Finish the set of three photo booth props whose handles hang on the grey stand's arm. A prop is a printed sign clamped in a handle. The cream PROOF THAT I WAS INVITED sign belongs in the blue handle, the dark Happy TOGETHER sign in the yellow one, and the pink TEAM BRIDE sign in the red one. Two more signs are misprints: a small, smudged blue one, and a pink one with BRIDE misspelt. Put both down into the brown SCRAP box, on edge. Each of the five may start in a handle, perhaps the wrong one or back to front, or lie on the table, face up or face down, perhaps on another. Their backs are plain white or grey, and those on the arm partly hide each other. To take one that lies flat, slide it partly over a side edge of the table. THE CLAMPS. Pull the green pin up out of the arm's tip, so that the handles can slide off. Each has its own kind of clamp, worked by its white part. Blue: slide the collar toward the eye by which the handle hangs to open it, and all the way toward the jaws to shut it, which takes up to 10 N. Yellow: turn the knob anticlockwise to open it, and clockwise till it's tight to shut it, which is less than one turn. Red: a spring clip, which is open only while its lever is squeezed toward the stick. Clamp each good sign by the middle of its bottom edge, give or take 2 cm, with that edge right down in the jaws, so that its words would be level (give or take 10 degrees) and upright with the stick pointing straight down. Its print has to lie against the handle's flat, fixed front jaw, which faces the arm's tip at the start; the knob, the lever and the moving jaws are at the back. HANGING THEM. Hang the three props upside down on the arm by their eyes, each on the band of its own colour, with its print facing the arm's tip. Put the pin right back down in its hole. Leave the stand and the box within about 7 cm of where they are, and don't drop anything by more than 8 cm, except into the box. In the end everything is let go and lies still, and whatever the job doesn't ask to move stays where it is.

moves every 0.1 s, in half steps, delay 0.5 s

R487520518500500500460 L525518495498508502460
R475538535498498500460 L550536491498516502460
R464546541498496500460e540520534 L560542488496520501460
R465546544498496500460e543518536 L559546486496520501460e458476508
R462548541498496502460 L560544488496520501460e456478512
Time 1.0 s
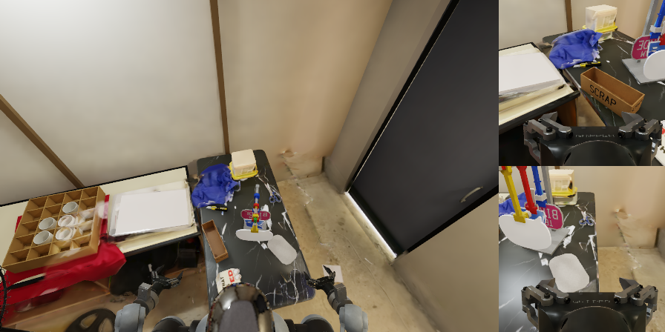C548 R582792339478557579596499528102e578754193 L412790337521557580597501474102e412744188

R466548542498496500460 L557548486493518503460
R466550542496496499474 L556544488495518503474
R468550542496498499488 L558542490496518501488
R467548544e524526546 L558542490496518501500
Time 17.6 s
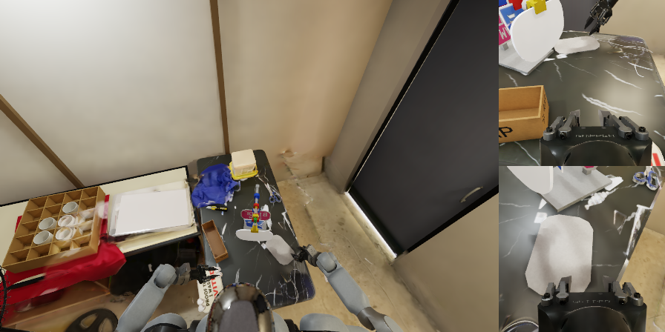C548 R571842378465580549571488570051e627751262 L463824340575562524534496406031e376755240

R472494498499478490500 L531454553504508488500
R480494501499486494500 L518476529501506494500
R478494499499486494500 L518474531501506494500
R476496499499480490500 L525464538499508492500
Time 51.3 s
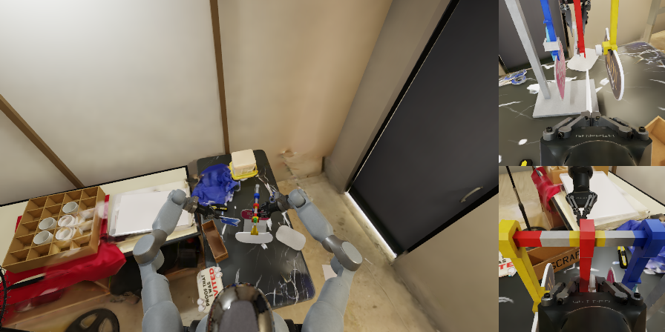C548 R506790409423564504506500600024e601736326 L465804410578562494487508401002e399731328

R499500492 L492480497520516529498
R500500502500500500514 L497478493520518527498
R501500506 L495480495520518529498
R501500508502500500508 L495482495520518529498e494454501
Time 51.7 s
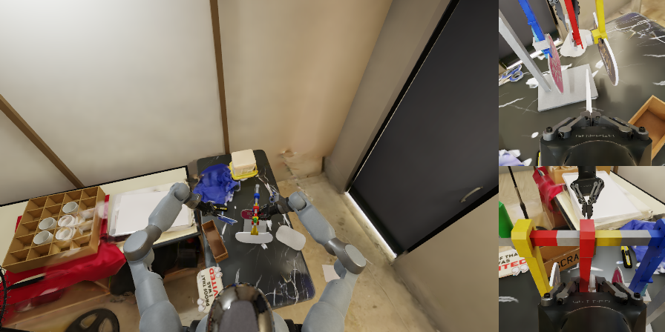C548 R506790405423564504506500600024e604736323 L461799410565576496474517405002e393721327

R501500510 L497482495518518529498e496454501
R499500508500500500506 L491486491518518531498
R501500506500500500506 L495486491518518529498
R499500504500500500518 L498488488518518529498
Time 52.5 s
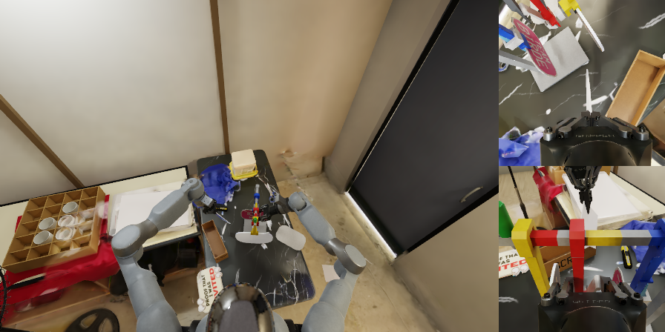C548 R506790406423564504506500600041e604736323 L457791410528596511444525421002e389705327

R547462497 L504504474507514521498
R561448501 L499506476507512521498
R538464501 L500504484504508515498e511472508
R542494500502500502494 L502514472503510519498e519470511
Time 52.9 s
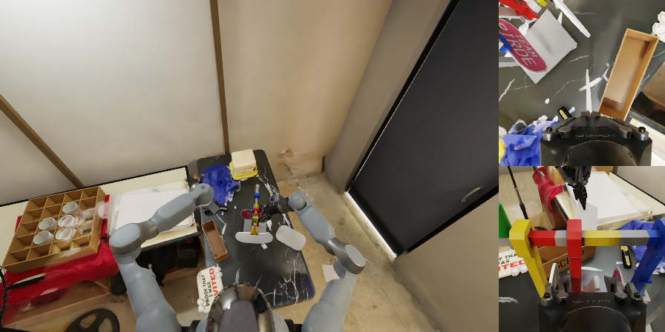C548 R506790406423564504506500600057e604736323 L455789408508597521430521432002e389700327

R557514496500500502494 L497520463506512527498
R556518502500502500495 L504524456501512522498
R528514532 L506524458501512520498
R508514558 L500528456503512525498
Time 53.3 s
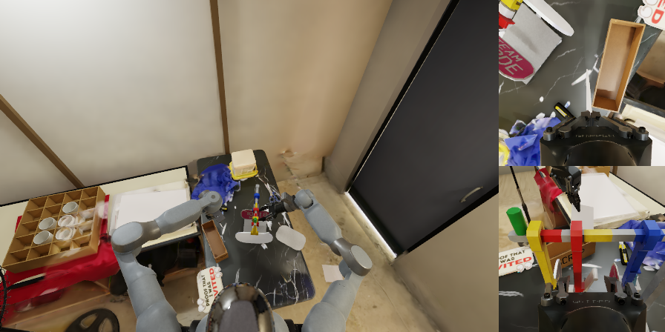C548 R514784406424564504506500600057e609733321 L455790404496596527421513440002e391697328

R504512559 L507528452499512522498e543472522
R501510561 L502534470500508514498e540476520
R498508568 L497536490503506510498
R493506576 L494546485501504510498
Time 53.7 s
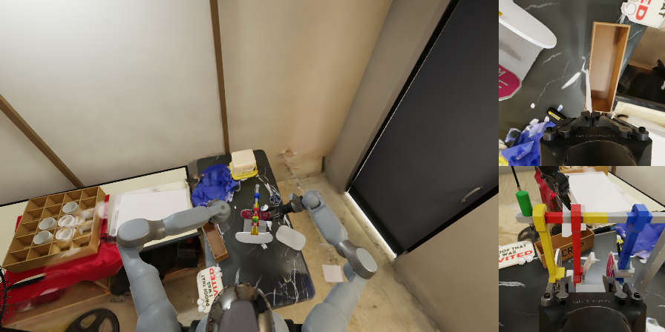C548 R523786406423564504506500600051e610732320 L456794397483594530416503446002e396694331

R497504552 L499530490499502506498
R503504525 L499540496e521502511
R505502505e497484506 L497550504e523508511
R502500500e503484505 L492554501
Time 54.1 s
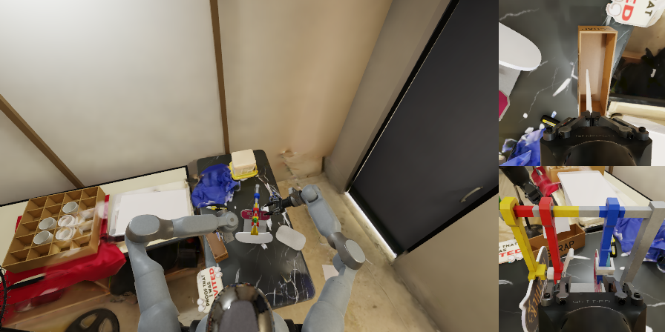C548 R523788418423564504505500600051e601732328 L457800391474591533413492452002e403691335

R506502501 L493530503
L495524503
L497524506
L494528501
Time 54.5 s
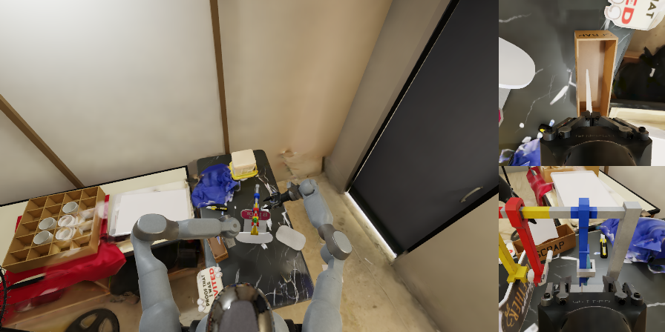C548 R522788426423563505506500600051e591729335 L457808389472590533412490453002e407693337

L495522503
L495518503
L497514504
Re501486504 L495512503
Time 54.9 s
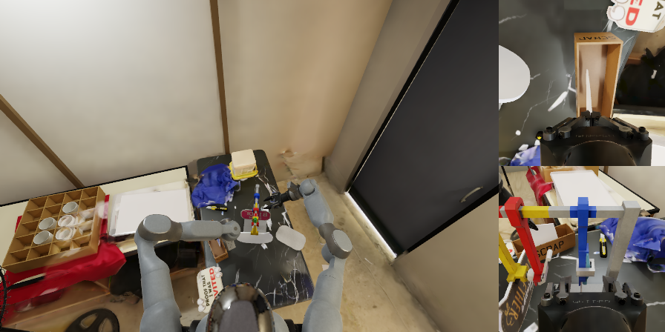C548 R523788426423564505506500600051e591727335 L457815389472590532412490453002e409696338

Re501484504 L497512504
R506504501 L496512501
L498512502
L495506503
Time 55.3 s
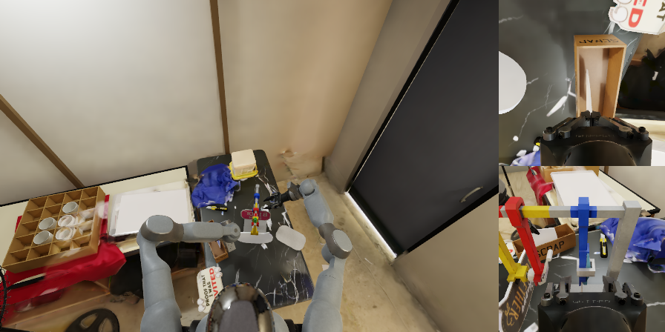C548 R523789426423564505506500600051e591727335 L457820388472590532412489453002e410699339

L495502503
L495500503
L495500503
L495500503
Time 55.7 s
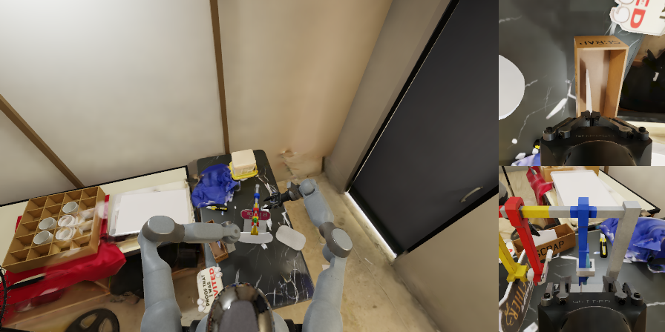C548 R523789426423564505506500600051e592726336 L457822388472590532412489453002e411700339

hold
hold
hold
hold
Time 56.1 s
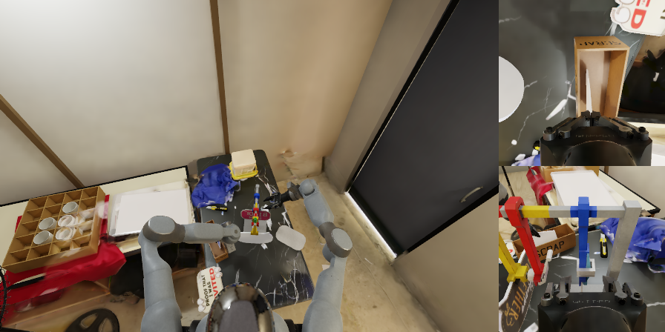C548 R523789426423564505506500600051e592726336 L457823388472590532412489453002e411701339

R478518499 L500500500500500500514
R454538499 L500500500500500500514
R454538493 L500500500500500500512
R458536496
R459538502
R468530497498500498460
R488512496498500498460
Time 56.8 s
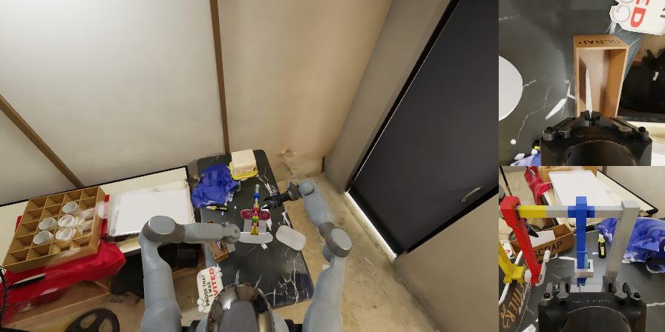C548 R520790427423564506507499600051e591726336 L456823389471590533413489453007e411701339

R502502500498500500460
R500502498500500500465
R498502500500500500464
R498502498498500500464
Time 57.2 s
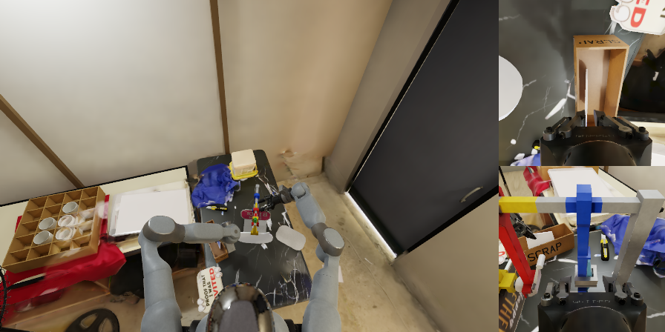C548 R512797427423564505506499600046e585729337 L456823389471590533413489453015e411701339

R498500498 L505470497
L507440493
L514426490
L510456489
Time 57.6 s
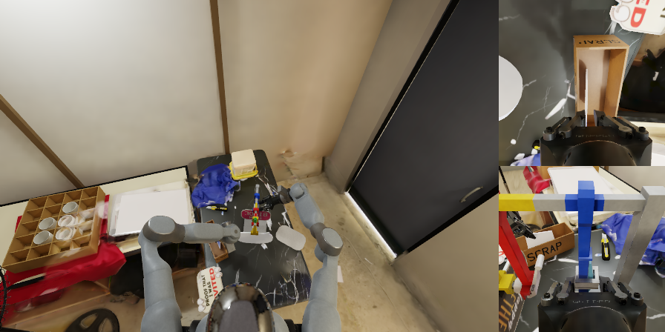C548 R511798427423564505506500600037e584730338 L456823389471590533413489453015e411700339

L510458489
L510442487498498498500
L515440496
L518458503495492489515e499464494
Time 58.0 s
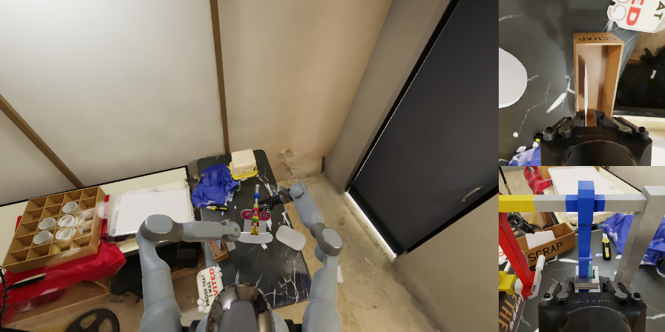C548 R511798426423564505506500600037e584730338 L457815388471590533413489452015e410696339

L521470507490484484515e499472494
R501500492 L522474529491480480510
R500500484 L526486532489478476500
R499500478e534492489 L523494534489474476500
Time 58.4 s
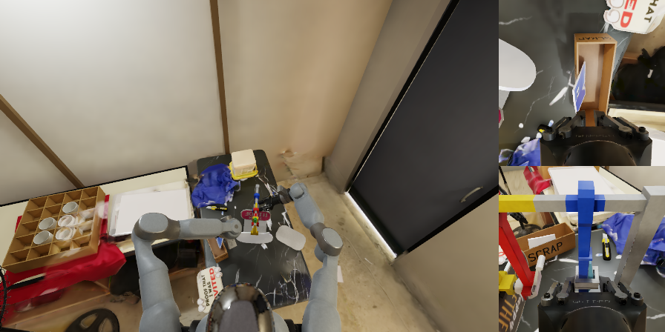C548 R511798426423564505506500600037e584730338 L459804387472590533413490452015e408690337

R495500475e532492488 L525496534487474476500
R499502476 L525496536488474474500e502512502
R497500475 L525494538490474474500e502512502
R498500486 L523494538489476476500
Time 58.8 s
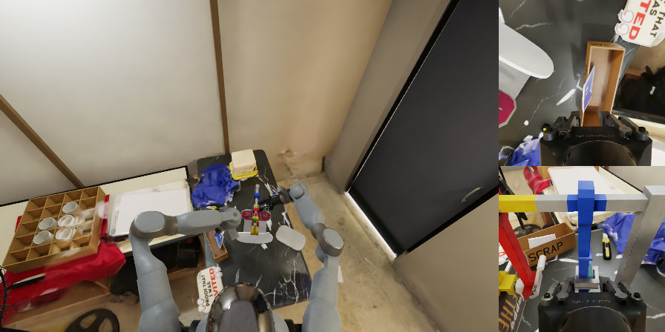C548 R511798426423564505507500600037e586730337 L464799389480595523418496443029e407687336

R497500493 L527496534487476476500
L525498534487474476500
L525496534487474476500
L526498532487474476500
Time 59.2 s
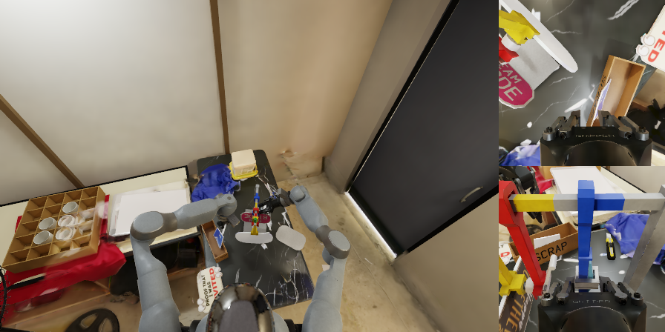C548 R511798421423564505507501600037e592729334 L469798395494599512430504429029e406691337

L525496534488474474500
L526498532488476474500
L523496534487476476500
L526496532487474476500
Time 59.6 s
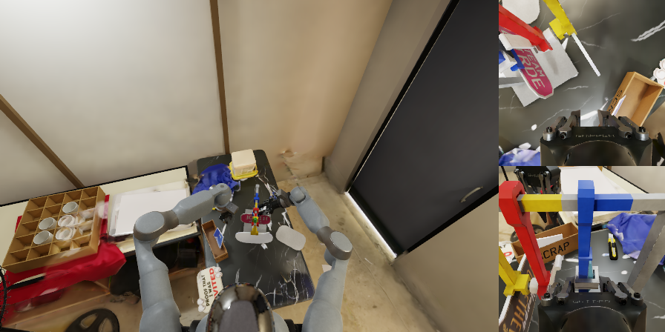C548 R511798420423564505506501600037e593729334 L475797401511599503445508417029e407696337

L525496534487474476500
L522498531487476478500
L521498525491482480500
L515498520492484485500
